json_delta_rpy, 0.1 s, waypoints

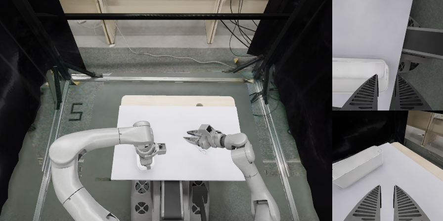R 515 -76 164, 37 63 -68, 84 -55 -5, 31. L 362 137 138, -6 0 -100, -98 -20 6, 43. Camera 47 54 1314, 48 -1 -88, 1 -100 1

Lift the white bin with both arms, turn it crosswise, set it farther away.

{"right": {"position": {"x": 9.9, "y": 8.1, "z": 0.0}, "rotation": {"roll": 0.0, "pitch": 1.2, "yaw": 1.0}, "grip": 0.25}, "left": {"position": {"x": 2.0, "y": -4.0, "z": 4.0}, "rotation": {"roll": 5.8, "pitch": -1.3, "yaw": -1.1}, "grip": 0.35}}
